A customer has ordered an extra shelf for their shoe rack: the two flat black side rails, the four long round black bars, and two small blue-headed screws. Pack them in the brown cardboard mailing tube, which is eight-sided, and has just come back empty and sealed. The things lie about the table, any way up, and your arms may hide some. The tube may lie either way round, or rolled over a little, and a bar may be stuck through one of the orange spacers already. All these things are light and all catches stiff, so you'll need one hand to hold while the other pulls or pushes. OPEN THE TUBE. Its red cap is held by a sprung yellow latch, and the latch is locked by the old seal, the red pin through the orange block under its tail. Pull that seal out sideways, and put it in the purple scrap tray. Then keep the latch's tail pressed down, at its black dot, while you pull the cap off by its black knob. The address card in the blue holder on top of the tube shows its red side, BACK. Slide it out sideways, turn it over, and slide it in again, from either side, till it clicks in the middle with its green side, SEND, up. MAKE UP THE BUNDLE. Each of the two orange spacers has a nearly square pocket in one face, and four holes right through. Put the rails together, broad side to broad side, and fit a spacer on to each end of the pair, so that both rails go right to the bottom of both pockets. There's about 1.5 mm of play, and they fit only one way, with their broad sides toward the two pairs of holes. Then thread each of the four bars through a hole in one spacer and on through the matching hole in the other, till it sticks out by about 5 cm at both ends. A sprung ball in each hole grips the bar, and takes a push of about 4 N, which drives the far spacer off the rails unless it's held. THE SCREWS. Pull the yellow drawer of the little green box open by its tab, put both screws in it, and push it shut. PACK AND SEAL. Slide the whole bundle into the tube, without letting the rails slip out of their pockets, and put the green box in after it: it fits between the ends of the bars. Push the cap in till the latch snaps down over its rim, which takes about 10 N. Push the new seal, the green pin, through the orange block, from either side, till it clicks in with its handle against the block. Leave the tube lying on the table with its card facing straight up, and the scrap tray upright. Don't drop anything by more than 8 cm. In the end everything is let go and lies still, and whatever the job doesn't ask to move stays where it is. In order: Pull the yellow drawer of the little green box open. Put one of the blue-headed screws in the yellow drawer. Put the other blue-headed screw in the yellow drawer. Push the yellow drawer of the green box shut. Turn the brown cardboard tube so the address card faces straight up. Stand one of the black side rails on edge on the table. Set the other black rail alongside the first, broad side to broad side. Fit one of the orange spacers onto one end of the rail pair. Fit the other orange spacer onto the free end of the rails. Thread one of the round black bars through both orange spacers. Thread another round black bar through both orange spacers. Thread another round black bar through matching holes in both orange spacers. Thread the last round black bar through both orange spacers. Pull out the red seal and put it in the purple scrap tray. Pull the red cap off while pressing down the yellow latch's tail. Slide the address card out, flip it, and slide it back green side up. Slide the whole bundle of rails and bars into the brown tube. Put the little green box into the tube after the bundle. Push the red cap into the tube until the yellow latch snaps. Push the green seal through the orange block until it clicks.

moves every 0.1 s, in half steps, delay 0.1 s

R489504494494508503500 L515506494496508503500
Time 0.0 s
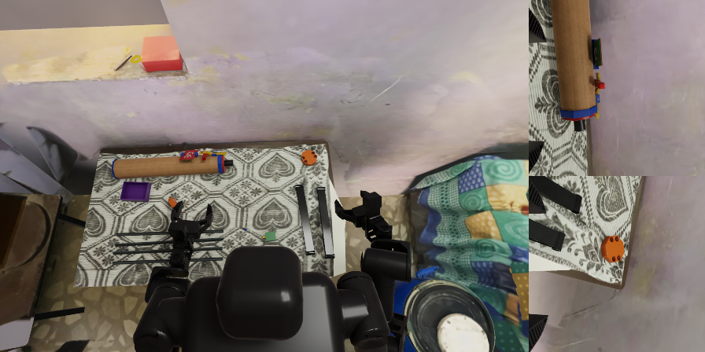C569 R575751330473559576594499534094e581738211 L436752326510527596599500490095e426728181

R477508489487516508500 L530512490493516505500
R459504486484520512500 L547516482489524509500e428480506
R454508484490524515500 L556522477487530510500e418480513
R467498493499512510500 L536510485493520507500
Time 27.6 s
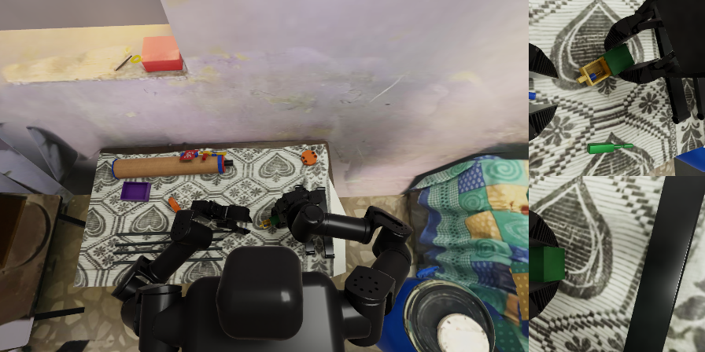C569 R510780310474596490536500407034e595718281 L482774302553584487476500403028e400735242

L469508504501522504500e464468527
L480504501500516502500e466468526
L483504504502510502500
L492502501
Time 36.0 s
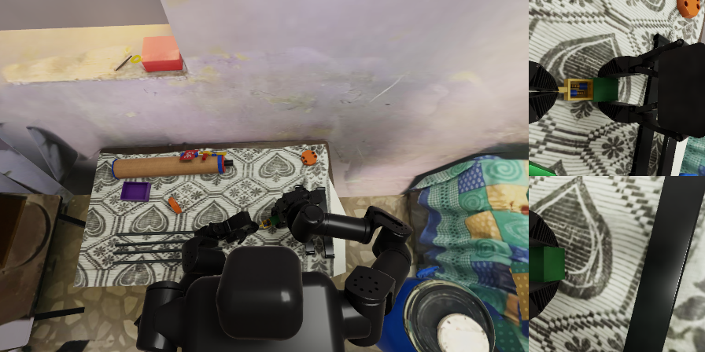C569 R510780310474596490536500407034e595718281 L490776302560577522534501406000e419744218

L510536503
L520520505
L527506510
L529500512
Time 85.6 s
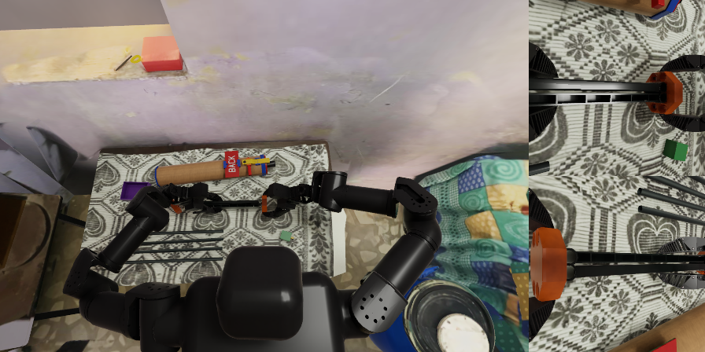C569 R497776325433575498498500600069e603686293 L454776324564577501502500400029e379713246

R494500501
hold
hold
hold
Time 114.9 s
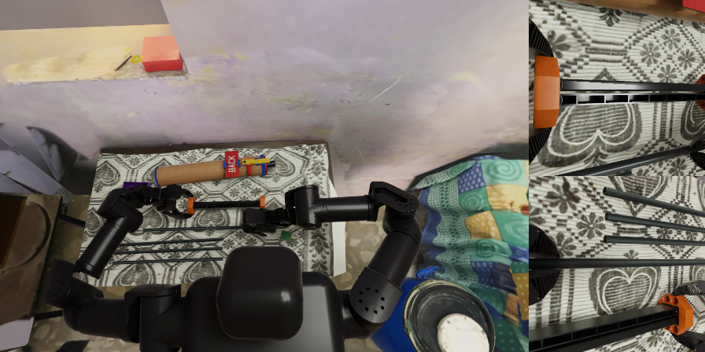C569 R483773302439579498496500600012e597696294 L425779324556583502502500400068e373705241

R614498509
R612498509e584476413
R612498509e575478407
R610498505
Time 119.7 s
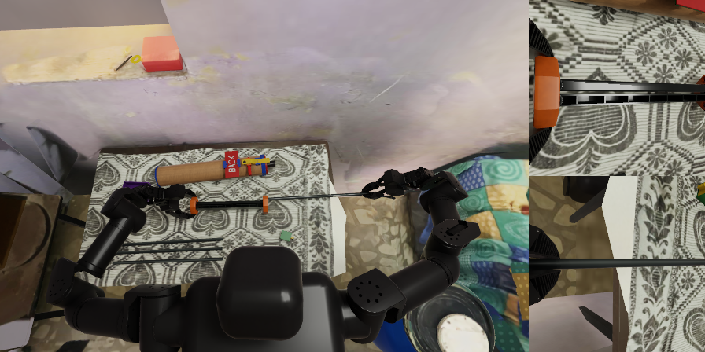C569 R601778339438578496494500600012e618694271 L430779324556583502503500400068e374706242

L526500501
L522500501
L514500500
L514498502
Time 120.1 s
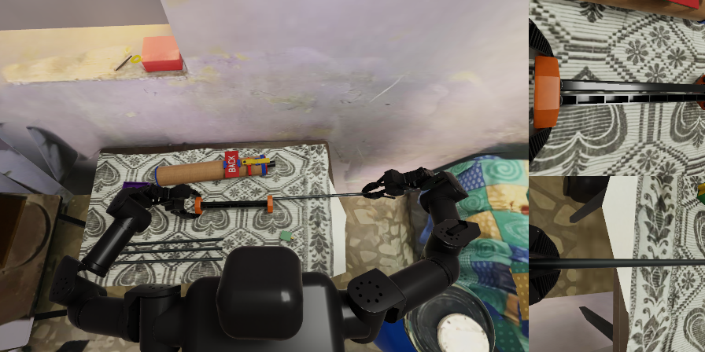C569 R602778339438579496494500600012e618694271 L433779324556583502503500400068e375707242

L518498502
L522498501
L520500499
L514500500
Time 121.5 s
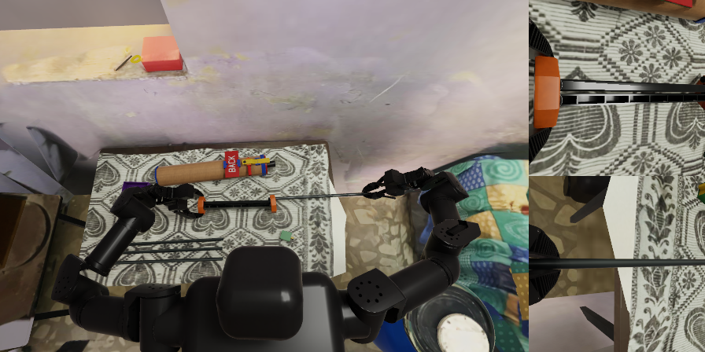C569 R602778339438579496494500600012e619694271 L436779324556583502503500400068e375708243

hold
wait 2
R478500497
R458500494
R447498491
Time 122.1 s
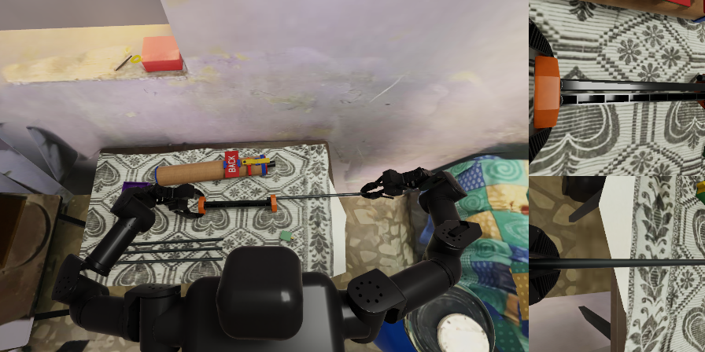C569 R598778339438579497494499600012e620692270 L436779324556583502503500400068e375708243

R445500491
R443500490500502500490 L492500501
R443500488 L482500500
R445498489 L474500499
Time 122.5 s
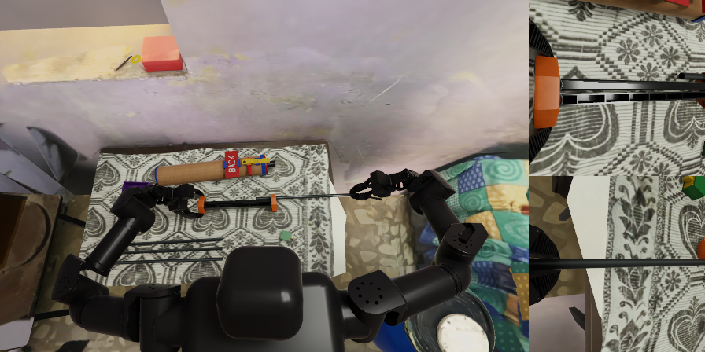C569 R588778337438579498495499600012e622689266 L436779324556583502502501400068e375708243

R445498491 L472500500
R443500490500502500490 L472500500
R441500490 L472500498
R435500491 L472500500
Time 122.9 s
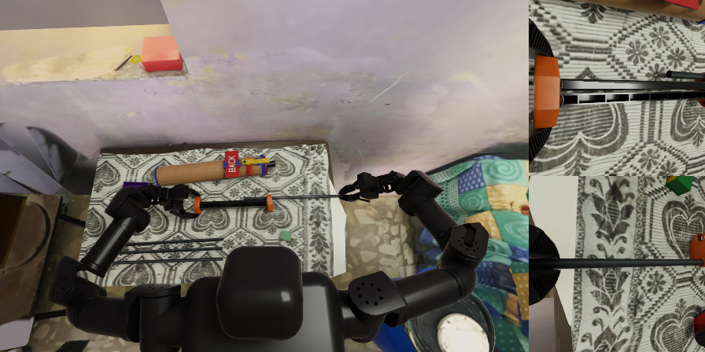C569 R574778336438579499497499600012e624687264 L431779324556583502502501400068e374706242

R426500494 L474500500
R420500495 L472500500
R416500495e493518507 L472500498
R416500495500498502490e491522509 L472500498
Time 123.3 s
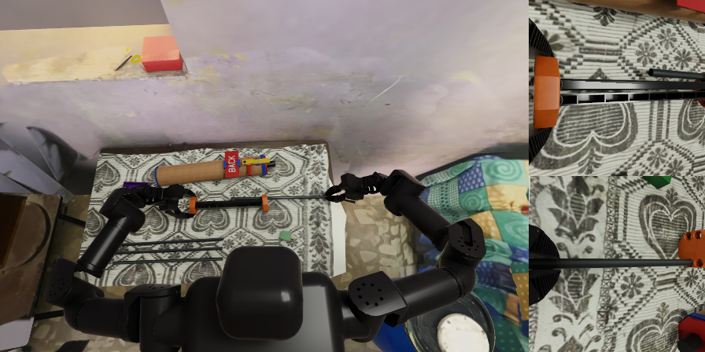C569 R559778335439579499497499600012e623688265 L426779324556583502502501400068e373705242

R416502493 L472498498
R418502493 L472498500
R416500495 L472500500
R418498497500500502490 L474500500
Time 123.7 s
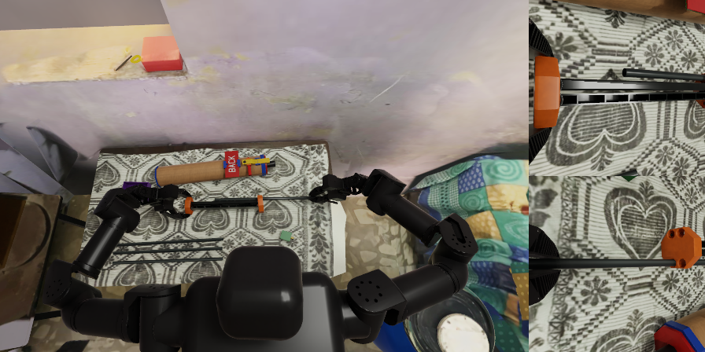C569 R543779334438578498497500600012e620692269 L422779324556583502502501400068e373703241

R418498497 L474500499
R426498498 L484498500
R430498499 L490500499
R448498499 L494500499
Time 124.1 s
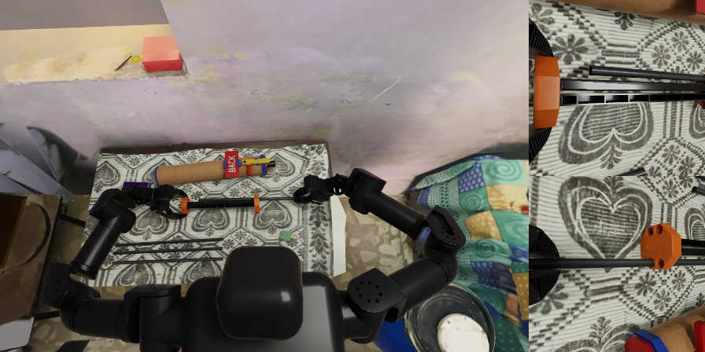C569 R529779333437578498497500600012e617695273 L419779324556583502502500400068e372703241

R464498499502498502490e487520508 L496498499
R484500502e494516499 L496498501
R492502497 L496498501
L496500499
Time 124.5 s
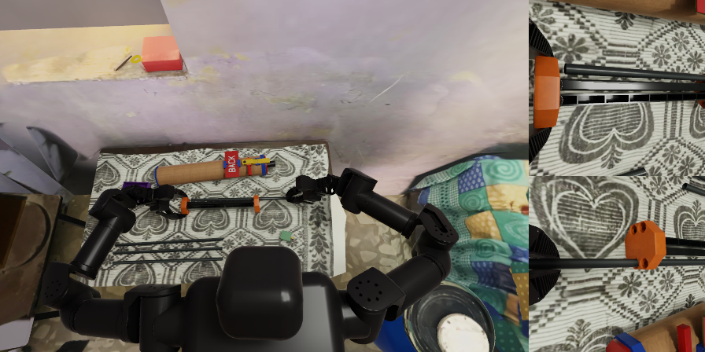C569 R523778334436577499496499600012e615697275 L419779323556583502502500400068e372703241

L496500499
L496498501
L496498501
L496500499
hold
L496498501
L496498501
L496498499
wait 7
L504498501
L510496501
L514494502500500502490
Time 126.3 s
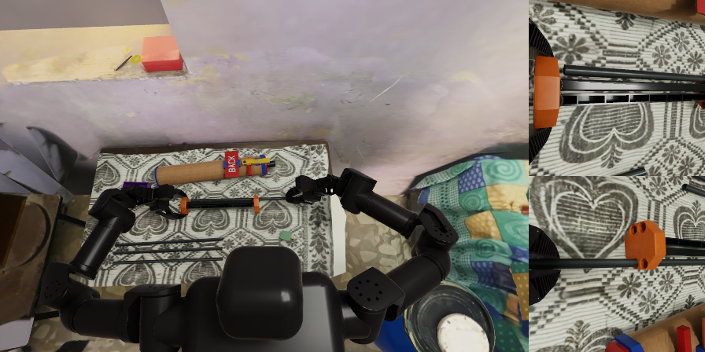C569 R523778333437577498496499600012e615698275 L419779323556583502503500400068e372702241

L516492502
L516492502502502502490
L514492502
L510496501
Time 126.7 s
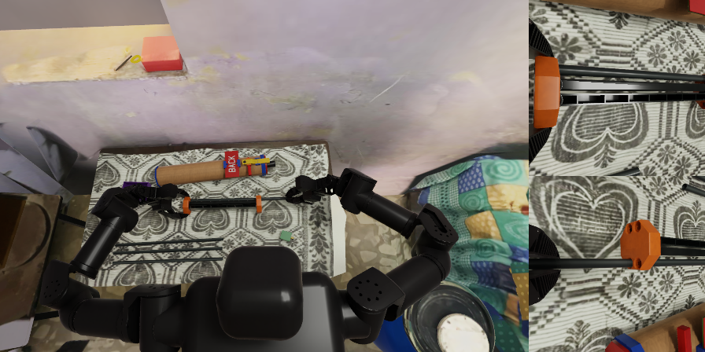C569 R522778333436577498496499600012e615698275 L422777323555584501502500400068e372702241

L504498503
hold
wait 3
L506502501
L510502499
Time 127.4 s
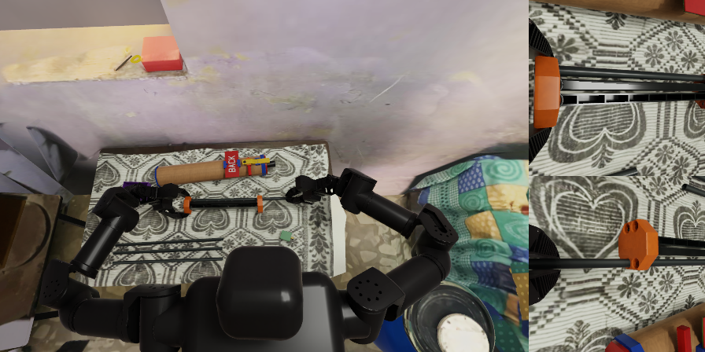C569 R522778333436577498496499600012e615698275 L422777324554584501502500400068e372702241

L514500500
L514500500
L514500500
L514500500
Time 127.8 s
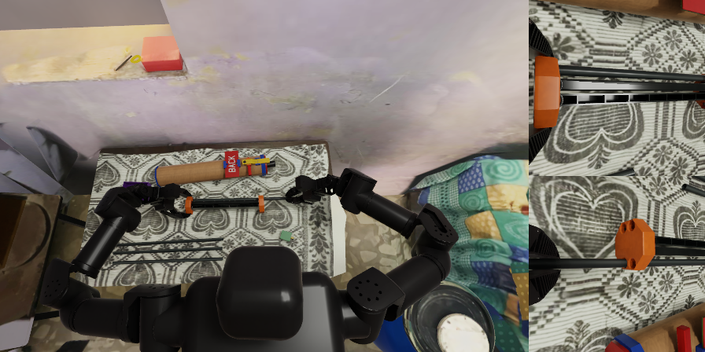C569 R522778333436577498496499600012e615698275 L424777324554584501502500400068e372702241

L510498501
L506500501
hold
hold
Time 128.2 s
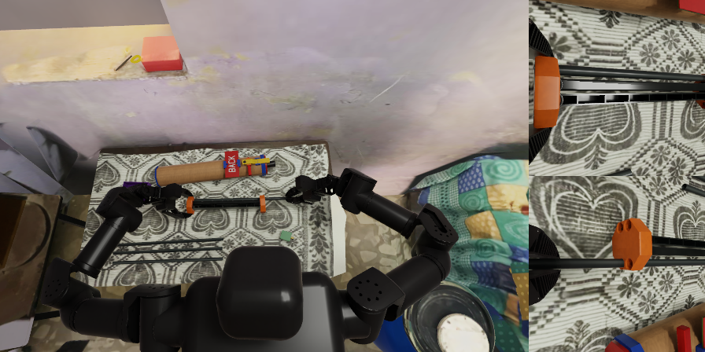C569 R522778333436577498496499600012e615698275 L425777324554584501502500400068e372703241

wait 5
R496500501
R490498501
R486498500
R488498500
R486496500
R482496500
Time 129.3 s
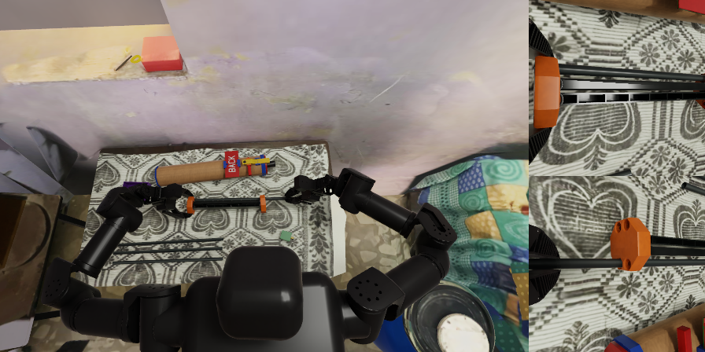C569 R522779333437578498496499600012e614698276 L425777324554584502502500400068e372703241

R480496499
R484496498
R484496498
R482496500
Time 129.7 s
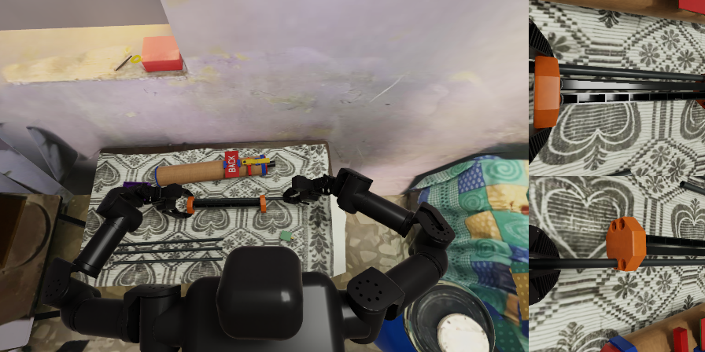C569 R520779333437578498497499600012e613699277 L425777324554584502502500400068e372703241

R478496499
R482496498
R484496498
R482496500
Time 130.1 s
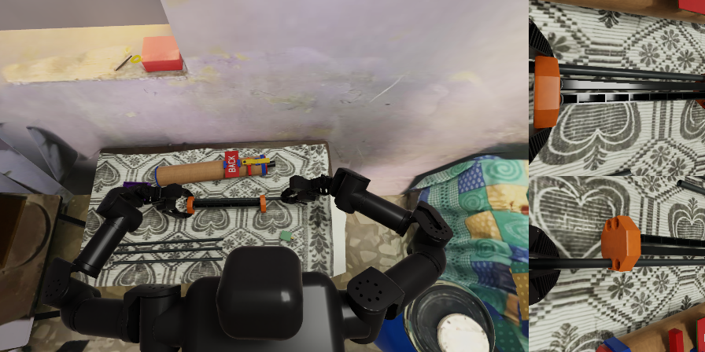C569 R517779333437578498497499600012e612699278 L425777324554584502502500400068e372703241

R478494499
R484494498
R484496498
R482496500
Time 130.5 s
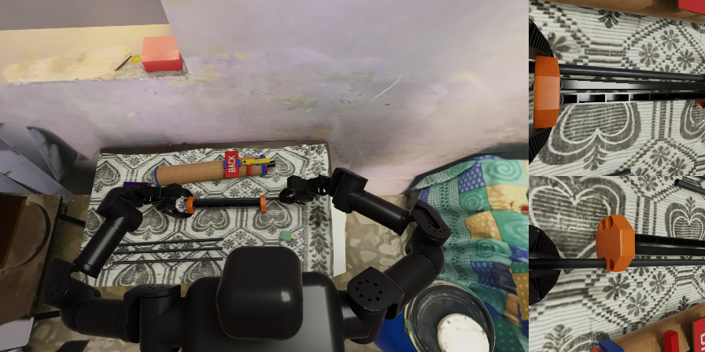C569 R515779333437578498497499600012e611700279 L425777324554584502502500400068e372703241

R480494499
R484494498
R484496498
R482496500
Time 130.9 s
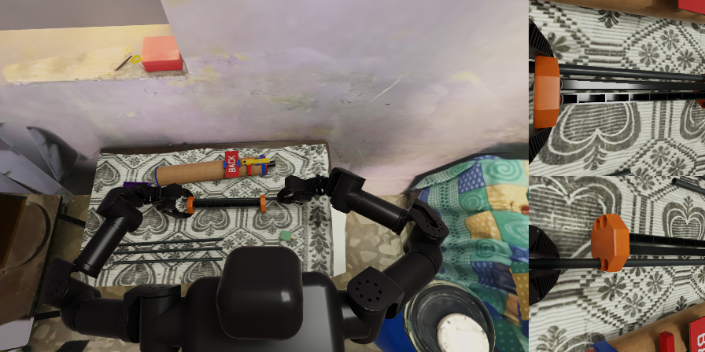C569 R514779333437578498497499600012e611700279 L425777324554584502502500400068e372703241

R480494499
R484494498
R484496498
R482496500
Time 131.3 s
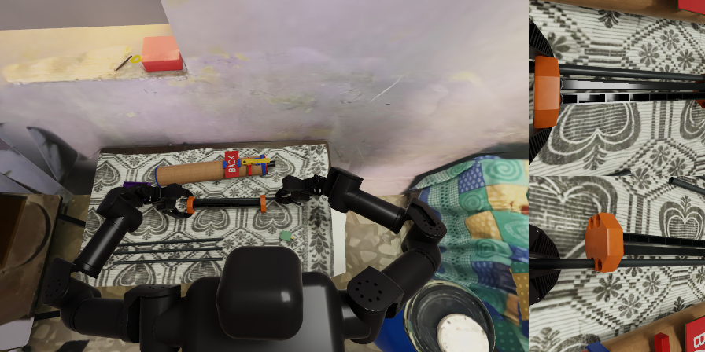C569 R511779333437578498497499600012e610701280 L425777324554584502502500400068e372703241

R480496499
R484496500
R484496498
R482494500
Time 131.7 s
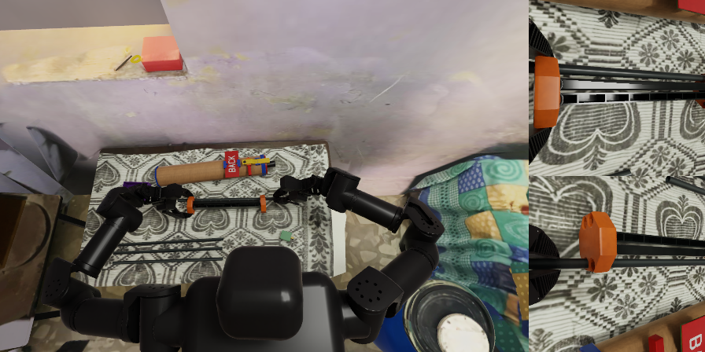C569 R509779333437578498497499600012e608701281 L425777324554584502502500400068e372703241

R480494499
R486496498
R492496499500500502514
R494496499500500502511
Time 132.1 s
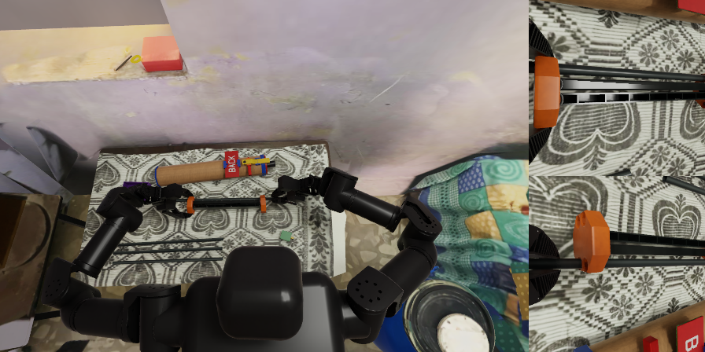C569 R508778333437577498497500600012e608702282 L425777324554584502502500400068e372703241

R494496499502498500508
R496496501 L496500501
R496498501
hold
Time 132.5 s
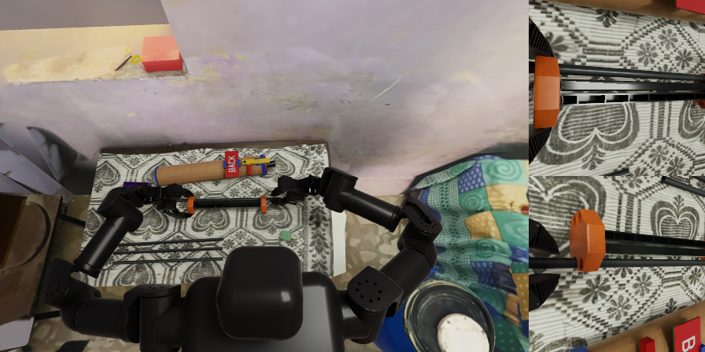C569 R507778333437577498496499600021e608701282 L426777324555584501502500400068e373703241

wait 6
R516482498
R534464499
R512440485
R474422470
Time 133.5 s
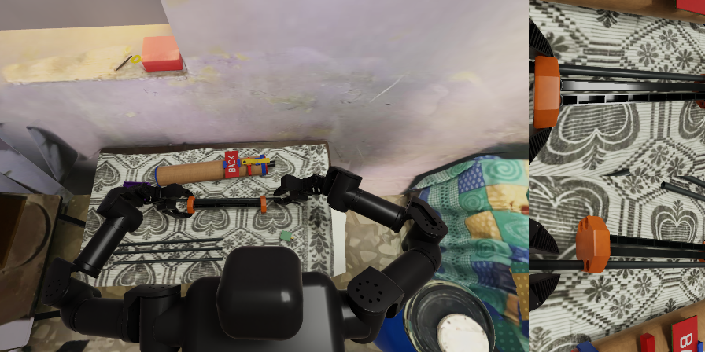C569 R511772332437578498497500600021e610699281 L426777324555584501502500400068e373703241

R436432451
R427452446
R410474431498496500500 L500504500500498502490
R406486431e443550531 L500510500
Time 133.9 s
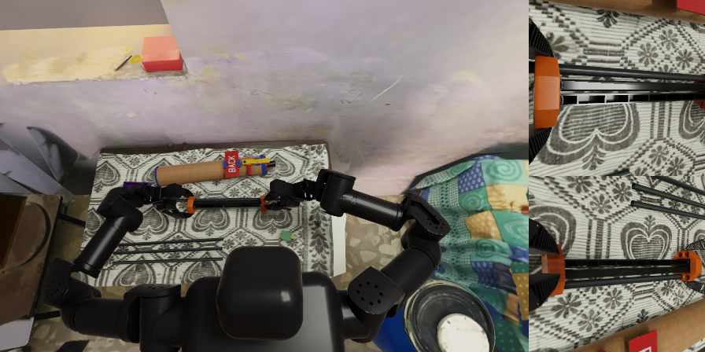C569 R496762321437578498496500600021e606700284 L425777324554584502503500400068e373703241

R405494429e432562527 L502510498
R403498424500498500500 L502512498500498500490
R405500425 L504508501
R407500427498496500500 L504506499
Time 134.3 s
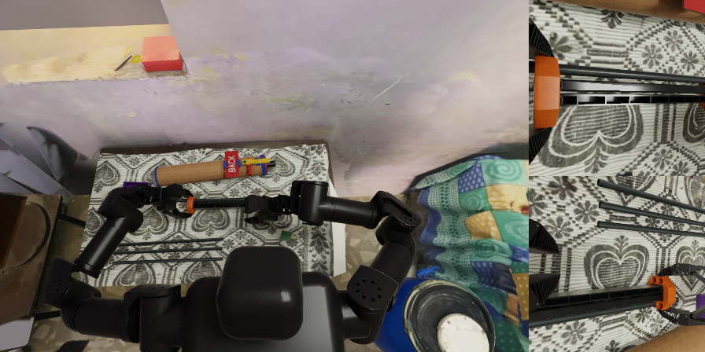C569 R477762307438579498495499600021e591710290 L425779324553584502504500400068e373703241

R418520434 L504502499
R427536444
R450552453
R461554460
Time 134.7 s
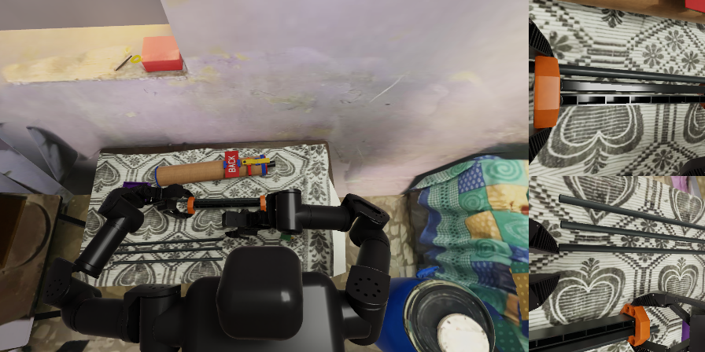C569 R461767296438578497494499600021e577719291 L425779324553584502504500400068e373703241

R477544477
R485532480
R493516491
R499506494
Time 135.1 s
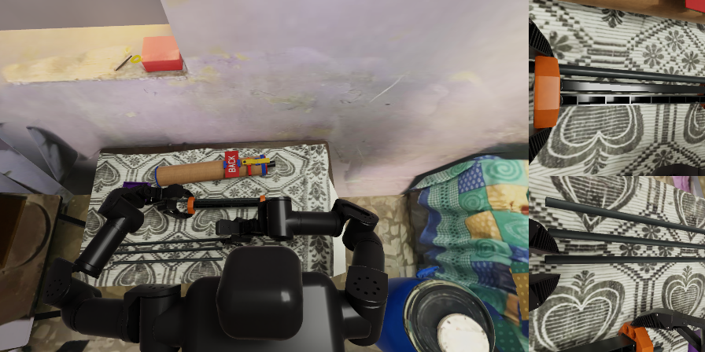C569 R458774292438579496494500600021e573723289 L425779324554584502504500400068e373703241

hold
hold
R490516497
R480530497
R475538493
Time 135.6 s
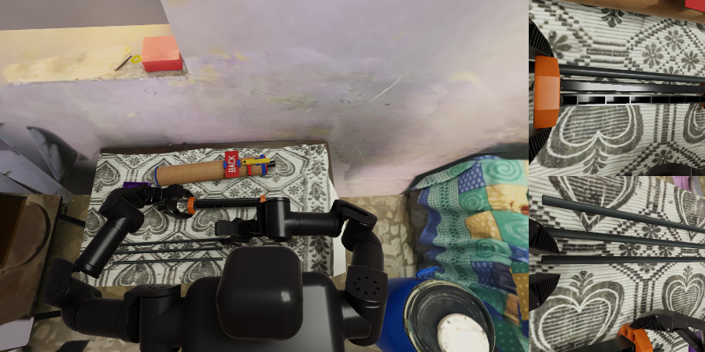C569 R456776293438578497494499600021e572724289 L426779324554584502504500400068e373703241

R475538493
R479532491
R485524492
R493512495498498498480
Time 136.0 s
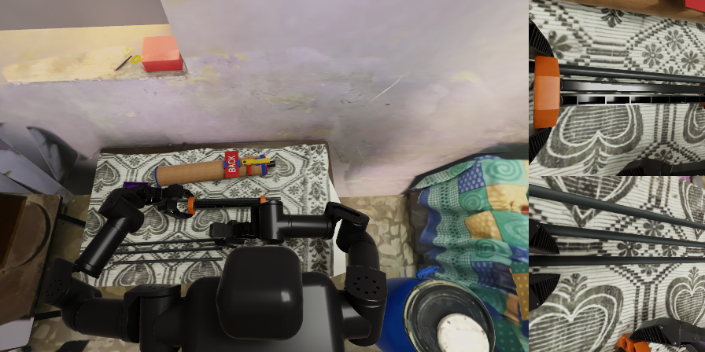C569 R451782292438579497494499600021e568725288 L426779324554584502504500400068e373703241

R499506496498498498480
R502504498500500498486
R504504501500500498490
R504504499500500498490
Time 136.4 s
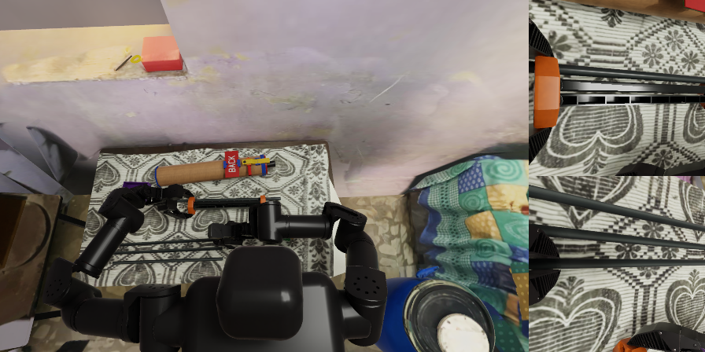C569 R450783292438579496494500600012e567726288 L426779324554584502504500400068e373703241

R504504499500500498490
R504504499
R504504499
R504504499
R504504499
R502504500
R502502500
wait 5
R508478499
R514454500
R535444511
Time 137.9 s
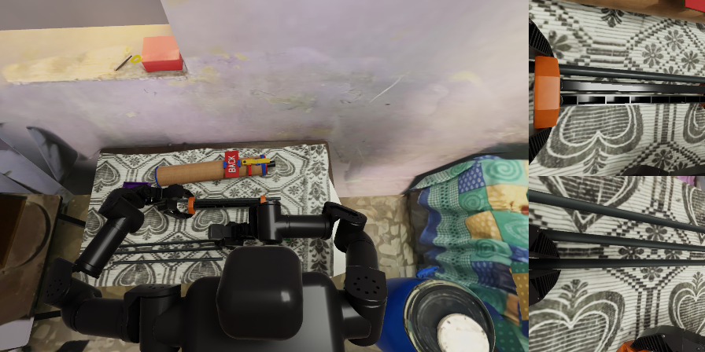C569 R453780290441580495493501600012e569725289 L426779324554584502504500400068e373703241

R552444517
R582468521
R594480519
R606490522
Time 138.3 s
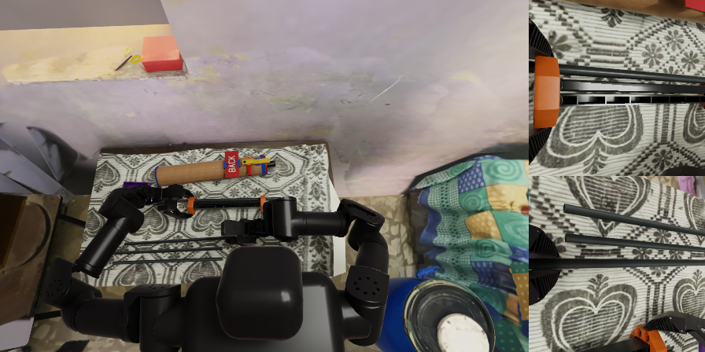C569 R469774294440580496494500600012e583719287 L426779324554584502504500400068e373703241

R603490518501502504490
R603492516
R605494516
R605492516
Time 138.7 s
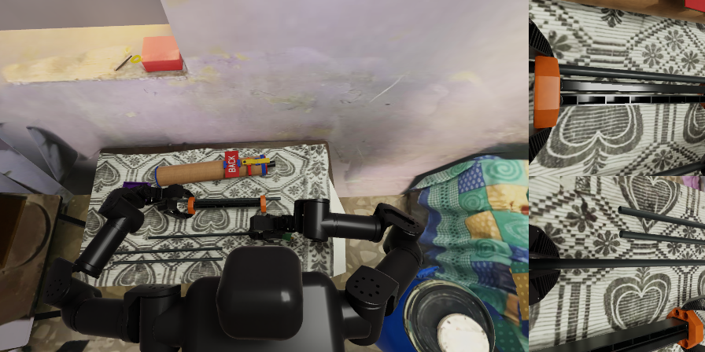C569 R492774297439579496495500600012e605708278 L426779324554584502504500400068e373703241

R605492516e580444430
R603494516e568446426
R603496516
R606496518
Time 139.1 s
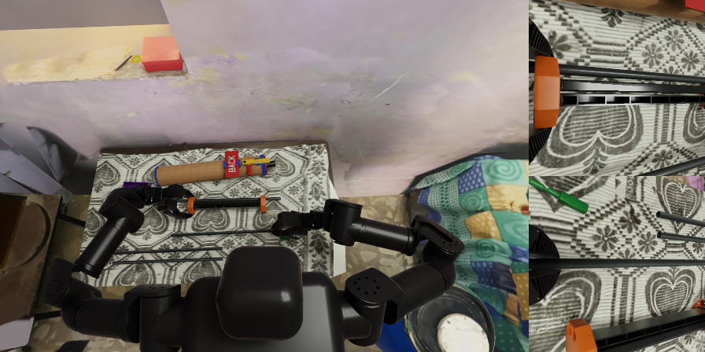C569 R514773300439579496494500600012e620696265 L426779324554584502504500400068e373703241

R608496519
R607498516
R609500517
R609500517500502500490
